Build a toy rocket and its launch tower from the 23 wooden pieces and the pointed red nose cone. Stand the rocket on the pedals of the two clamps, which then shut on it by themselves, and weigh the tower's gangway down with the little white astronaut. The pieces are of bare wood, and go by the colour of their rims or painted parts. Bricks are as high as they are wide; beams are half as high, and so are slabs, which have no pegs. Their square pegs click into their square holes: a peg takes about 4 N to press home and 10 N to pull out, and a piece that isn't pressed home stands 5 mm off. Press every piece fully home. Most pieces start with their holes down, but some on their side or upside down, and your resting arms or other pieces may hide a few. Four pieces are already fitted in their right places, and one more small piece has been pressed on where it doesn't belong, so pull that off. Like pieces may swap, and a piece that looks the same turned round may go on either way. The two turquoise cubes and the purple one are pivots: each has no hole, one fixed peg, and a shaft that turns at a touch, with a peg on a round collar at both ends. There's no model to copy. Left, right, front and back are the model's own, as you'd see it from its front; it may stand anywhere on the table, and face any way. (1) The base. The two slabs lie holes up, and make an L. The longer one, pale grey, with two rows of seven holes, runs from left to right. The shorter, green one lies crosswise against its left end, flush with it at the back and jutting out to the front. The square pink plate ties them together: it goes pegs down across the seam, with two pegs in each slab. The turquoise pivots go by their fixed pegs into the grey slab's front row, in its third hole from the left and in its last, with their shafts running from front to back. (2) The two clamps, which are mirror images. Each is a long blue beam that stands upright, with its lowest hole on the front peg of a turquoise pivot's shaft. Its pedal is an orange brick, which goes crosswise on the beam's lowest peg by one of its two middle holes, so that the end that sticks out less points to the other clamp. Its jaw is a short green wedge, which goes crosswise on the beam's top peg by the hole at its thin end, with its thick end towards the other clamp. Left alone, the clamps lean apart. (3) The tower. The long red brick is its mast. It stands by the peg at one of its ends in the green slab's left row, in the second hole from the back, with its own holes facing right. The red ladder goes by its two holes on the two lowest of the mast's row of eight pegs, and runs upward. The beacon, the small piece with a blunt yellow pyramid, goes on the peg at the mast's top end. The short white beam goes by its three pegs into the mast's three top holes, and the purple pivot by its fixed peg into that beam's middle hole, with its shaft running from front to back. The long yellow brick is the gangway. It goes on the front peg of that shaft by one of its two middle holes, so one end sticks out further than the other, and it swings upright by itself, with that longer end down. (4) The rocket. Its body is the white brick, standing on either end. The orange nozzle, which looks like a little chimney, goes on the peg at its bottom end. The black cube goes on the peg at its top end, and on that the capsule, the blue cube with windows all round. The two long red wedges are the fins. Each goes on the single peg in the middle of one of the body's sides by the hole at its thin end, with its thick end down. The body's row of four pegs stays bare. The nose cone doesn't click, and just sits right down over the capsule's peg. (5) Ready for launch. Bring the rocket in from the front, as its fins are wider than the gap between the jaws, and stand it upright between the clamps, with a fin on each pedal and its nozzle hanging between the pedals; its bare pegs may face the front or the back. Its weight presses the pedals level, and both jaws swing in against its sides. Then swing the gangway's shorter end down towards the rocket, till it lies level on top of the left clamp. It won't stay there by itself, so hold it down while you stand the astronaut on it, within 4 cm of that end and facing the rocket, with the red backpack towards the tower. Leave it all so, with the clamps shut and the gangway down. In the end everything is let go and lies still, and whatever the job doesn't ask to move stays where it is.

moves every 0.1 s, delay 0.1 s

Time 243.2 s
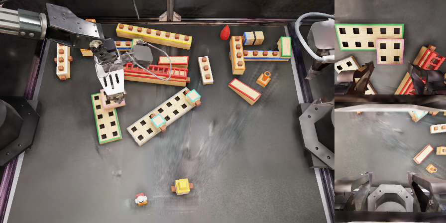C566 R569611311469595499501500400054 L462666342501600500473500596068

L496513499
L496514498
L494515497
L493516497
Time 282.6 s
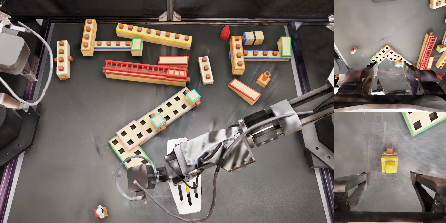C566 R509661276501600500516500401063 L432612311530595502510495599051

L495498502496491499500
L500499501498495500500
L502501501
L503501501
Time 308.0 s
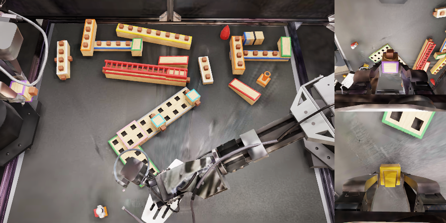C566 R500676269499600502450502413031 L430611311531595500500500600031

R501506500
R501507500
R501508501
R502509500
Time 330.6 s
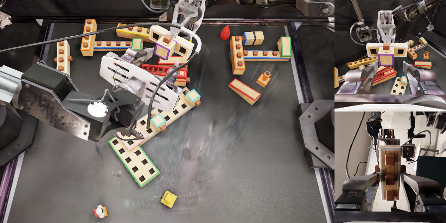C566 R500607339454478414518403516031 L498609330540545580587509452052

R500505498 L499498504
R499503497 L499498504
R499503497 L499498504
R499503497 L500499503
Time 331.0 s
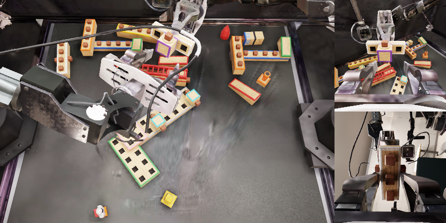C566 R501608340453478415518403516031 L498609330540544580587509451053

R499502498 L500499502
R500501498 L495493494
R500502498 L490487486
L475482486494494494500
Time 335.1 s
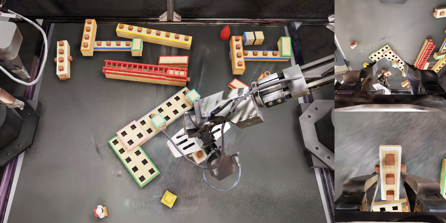C566 R516669302499600501587500550031 L430611311532595500499500600053

hold
hold
hold
R500502500
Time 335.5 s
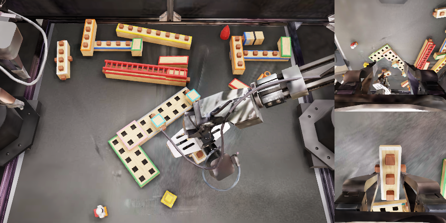C566 R516669302500600501587500550031 L430611311532595500499500600053

R500504500
R501505501501501500490
R501506501
R500506500
R500507500
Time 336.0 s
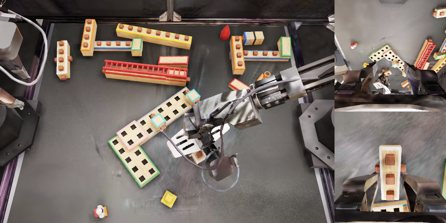C566 R516671302499600502587500549031 L430611311532595500500500600054

R499507499
R500500500
R500500500
R501500500
R501499500
R500498500
R501497500
R501496500
R500495500
R500494500
R500494500
R499494500
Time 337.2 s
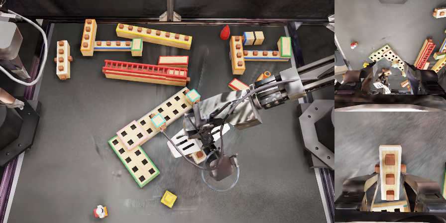C566 R516671302500600502587499549031 L430611311532595500500500600054

R498494500
R497494500
R497494500500500501524 L511505504500502500510
R498494500500500501524 L521509508500503501510
R497494499500500501520 L534519519500503502506
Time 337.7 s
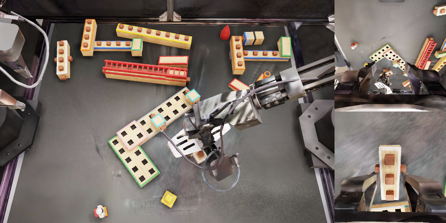C566 R517671302501600502587498549042 L432612311531595500503499600060

R496494499 L541525526500503503500
R496483499499501502500 L544534537499503503500
R498474499499502502500 L544540544498503502500
R503458501499509503500 L538544551498502501500
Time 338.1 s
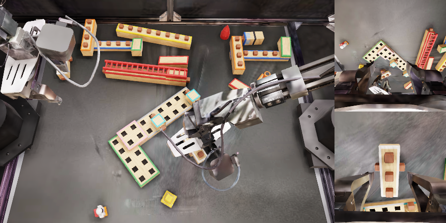C566 R516668302500600502588499548054 L446622321528596498510499599063

R507448502499514503500 L532546553
R515443505498525504500 L523548555498500500500
R521442506497533506500 L516550555
R527448508496537506500 L508550554
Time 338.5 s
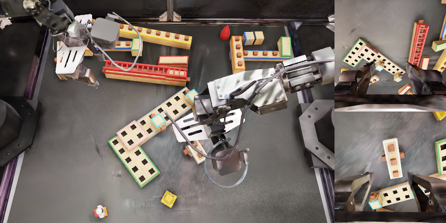C566 R520650303496600501596503527054 L459638340526596497515499599063

R532455510495538505500 L503547551
R535461512495539504500 L497541543499498500500
R537464511494539504500 L493535536
R538468510493539504500 L493526526
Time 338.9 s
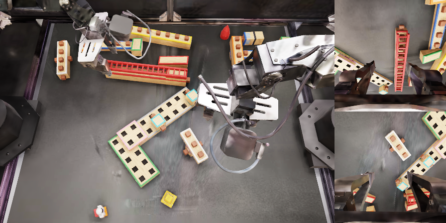C566 R530632306487599500597513478054 L461654358525597496515500599063

R539471510493539504500 L494519520
R540476510492539504500 L495510510
R541478509492539504500 L497503504
R542482509491538504500 L498498500
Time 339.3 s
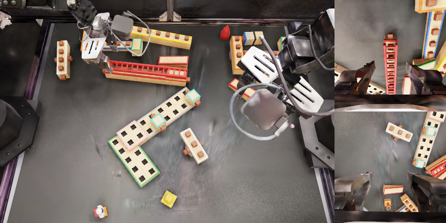C566 R543619308479598500573515433054 L459661364525597496514501599063

R541485508490537503500 L497498500
R538490507490536503500 L498498499
R536494506490534502500 L498498499
R530498505492528501500 L498497500
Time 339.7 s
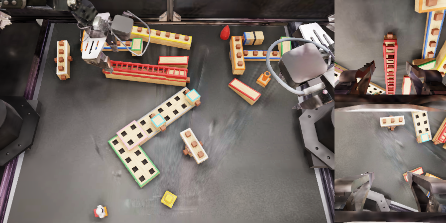C566 R558611310471596499533509406054 L459662364525597496514501599063

R525501505493523500500 L497498499
R518504504494518499500 L498498499
R514505503495515499500 L499498500
R506507502498509498500
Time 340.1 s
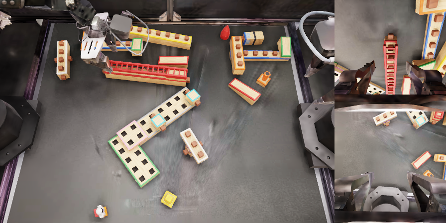C566 R568608311466594499506501400054 L459661364526597496513501599063

R501508502500504497500
R498509501500501496500
R497508501500500496500
R497509500500500496500
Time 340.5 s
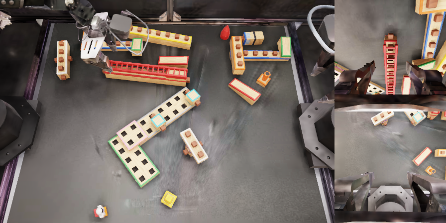C566 R569608311465594499501500400054 L459661364526596496513501599063

R497509501501501496500
R497507501501501497500
R498505501
R498502500
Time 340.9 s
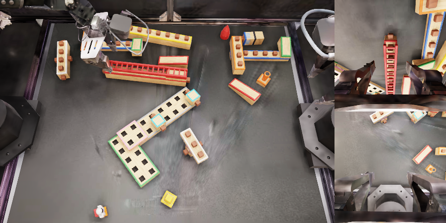C566 R569609312468595500500500400054 L459661364526596496513501599063

hold
hold
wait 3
L503512499
L505524499501500500500
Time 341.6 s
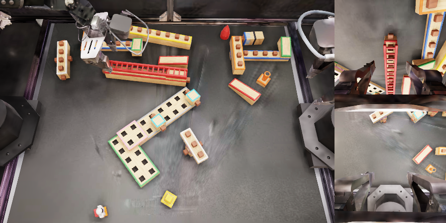C566 R569610312468595500500500400054 L459661364526596496513501599063

L505521498
L506522496
L506522495
L507523495
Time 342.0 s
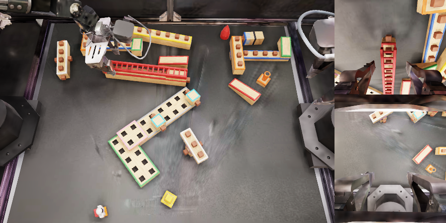C566 R569610312468595500500500400054 L460667365527596497512500599063

L506520495
L505516495
L504514495
L504513495
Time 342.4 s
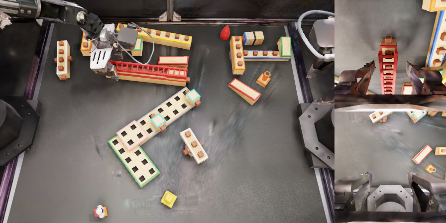C566 R569610312468595500500500400054 L462673365527596497512500599063

L503512495
L504512495
L503513495
L503510495
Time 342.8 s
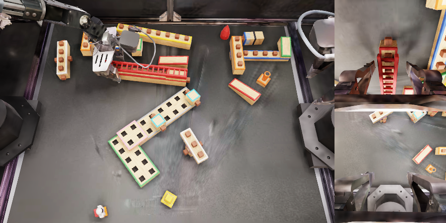C566 R569610312468595500500500400054 L463676365527596497512500599063

L502507495
L502505495
L501504495
L501504495
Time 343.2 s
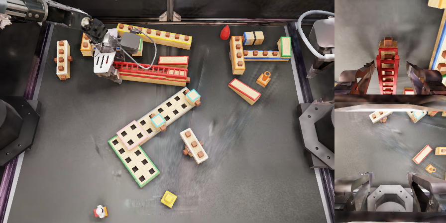C566 R569610312468595500500500400054 L463677365527596497512500599063

L501503496
L500502498
hold
hold
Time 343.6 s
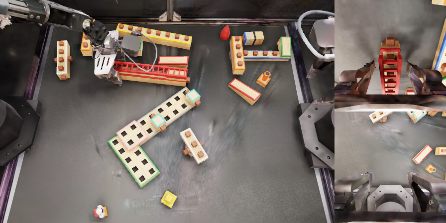C566 R569610312468595500500500400054 L463678364526596497513500599063

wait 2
L501500501500500500460
L500500500500500500460
L500500500500500500460
L501500500500500500470
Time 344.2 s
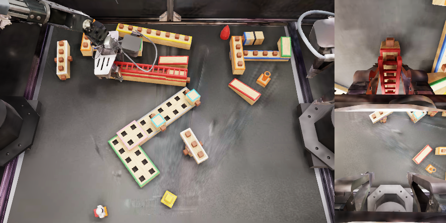C566 R569610312468595500500500400054 L463678364526596496513500599031

L500500500500500500470
L501499500500500500470
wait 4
L502488501
L502477500
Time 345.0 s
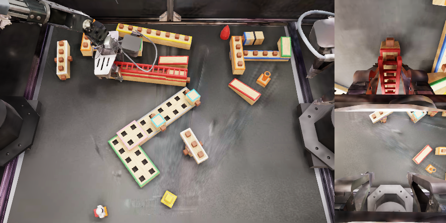C566 R569610312468595500500500400054 L463678363526597496513501599031

L508459500501503499490
L515446500502504498490
L535447492502510497490
L552454483501517497490
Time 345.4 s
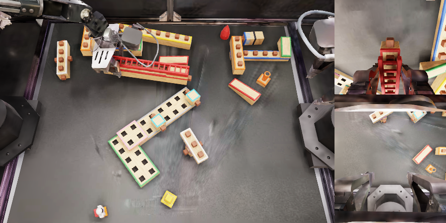C566 R569610312468595500500500400054 L465667362523597494517502599031

L563467471501521497490
L565479464501523498490
L563486459501523498490
L560488455500523498490
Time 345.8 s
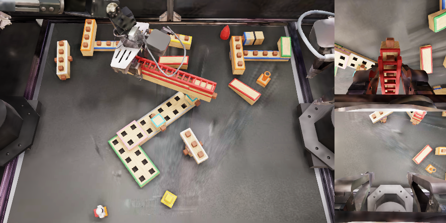C566 R569610312468595500500500400054 L484658350522597488541502591031

L556488451500522498490
L554488446500522497490
L549488442500522497490
L545488438500522497490
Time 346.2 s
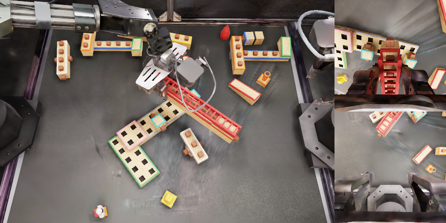C566 R569610312468595500500500400054 L502656332518597483565502576031

L538491439500520497490
L533492442500519497490
L525500452500515497490
L520505462500512497490
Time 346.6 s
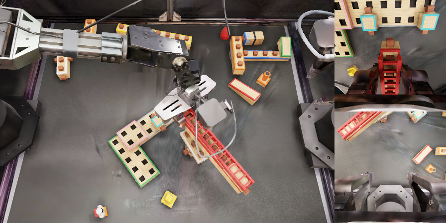C566 R569610312468595500500500400054 L514657308512597479583502556031

L514509476499507497490
L511509485499504497490
L510501495499502497490
L508495499499501497490
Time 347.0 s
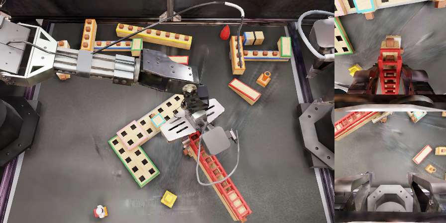C566 R569610312468595500500500400054 L516663301510597478587502549031

L506492500499500497490
L506491500499500497490
L506490501499499497490
L506491500499500497490
L505492501
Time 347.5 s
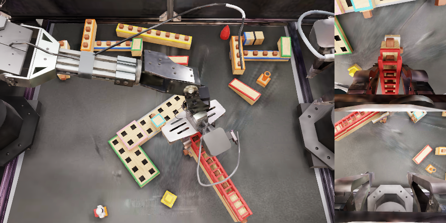C566 R569610312468595500500500400054 L517663301511597477587502549031

L504493501
L503494501
L502495502
L501497501
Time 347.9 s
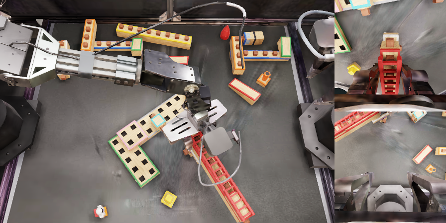C566 R569610312468595500500500400054 L518662300512597477587501549031

L500496501
L500497501
L500497501
L500498501
L500498501
L500498502
L500498501
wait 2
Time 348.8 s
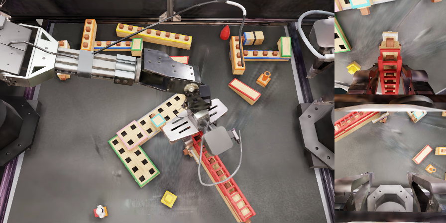C566 R568610312468595500500500400054 L518662300513596477587500549031

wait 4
L498501501
L497501502499500499490
L498503502
L498505501
L497506501
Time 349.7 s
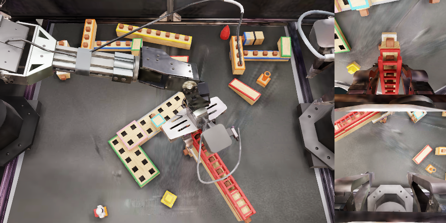C566 R568610312468595500500500400054 L518661301514596476587499549031

L497506499
L498505499
L498505499
L498505499
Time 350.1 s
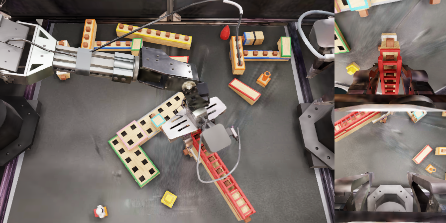C566 R568610312468595500500500400054 L518662301515596476587499549031

L497507499
L497507499
L497507499
L497507499
L497507499
L497506499
L497508499
L497508499
L497507499
L497508499
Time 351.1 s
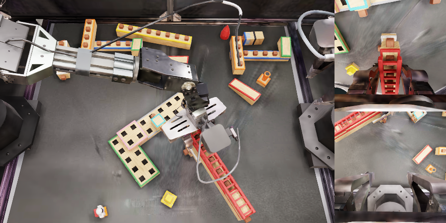C566 R568610312468595500500500400054 L518662301515596476587499549031

L497508499
L498508499
L498507499
L499507499
L499507499
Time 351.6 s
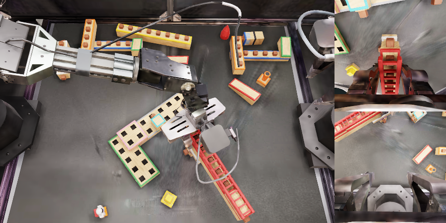C566 R568610312468595500500500400054 L518663301515596476587499549031

L499507499
L499508499
L498508499
L498508500
L499506499
L498506499
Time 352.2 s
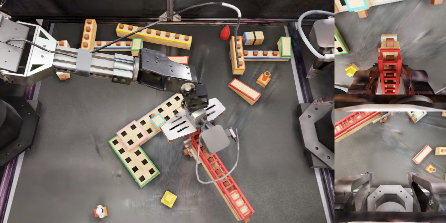C566 R568610312468595500500500400054 L518663301515596476587498549031

L498505499
L498505499
L499505499
L500500500500500500490
L500500500
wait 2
L500496499
L499493499
L499491499500501500490
L499487498500503500490
L501488498
L503489500
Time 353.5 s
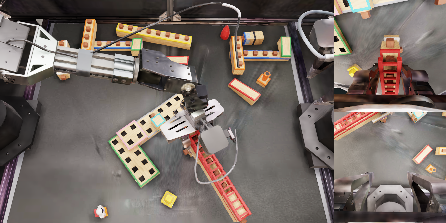C566 R568610312468595500500500400054 L516664301512596475588502547031

L505490500501500497490
L506491500500500497490
L506492499500500497490
L505494500
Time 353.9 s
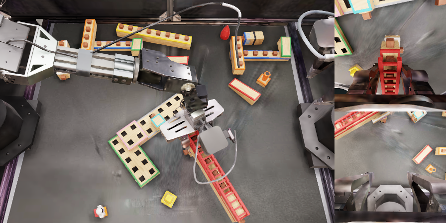C566 R568610312468595500500500400054 L516664301512596475588501547031

L505494499
L504493499
L504494499
L504494499
L504493499
L503494499
L503493499
L502494499
L502495499
L502495500
L501496499
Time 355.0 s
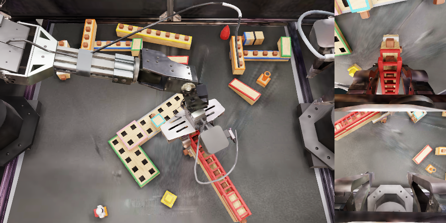C566 R568610312468595500500500400054 L517663301513596475588500547031

L501496499
L500497500
L500497499
L500497500
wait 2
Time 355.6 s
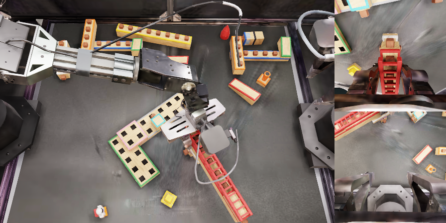C566 R568610312468595500500500400054 L517662301514596475588499547031

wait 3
L499501501
L499502502
L499502502
L499503502
L499504502
L499505502
L498506502
L498506502
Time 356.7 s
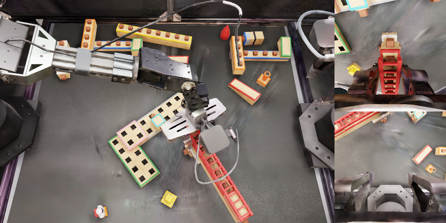C566 R568610312468595500500500400054 L518662301515596475588499547031

L498507502
L498507502
L497508502
L497508502
L497508502
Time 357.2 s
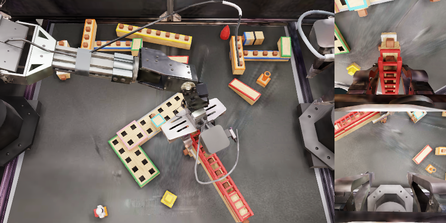C566 R568610312468595500500500400054 L518662301515596475588498547031

L497508503
L497508502
L498508502
L498508502
L497509502
L497508500
L499506501
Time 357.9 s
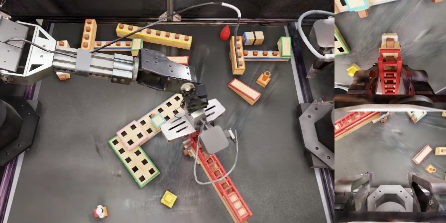C566 R568610312468595500500500400054 L517663301515596475588499547031

L499506500
L500506501
L499508501
L499508500
